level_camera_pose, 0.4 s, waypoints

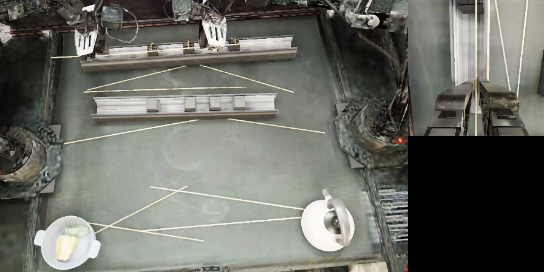R -9 737 555, -37 93 -3, 8 0 -100, 1. L -280 766 548, 27 96 1, 8 -1 -100, 2. Camera 831, 0 93 36, 100 0 0
R498684389463593497508500400001 L430691387527596501508499400002

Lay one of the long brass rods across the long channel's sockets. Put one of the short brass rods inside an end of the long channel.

R498688389463593497508500400000 L430697387528596502507500400000
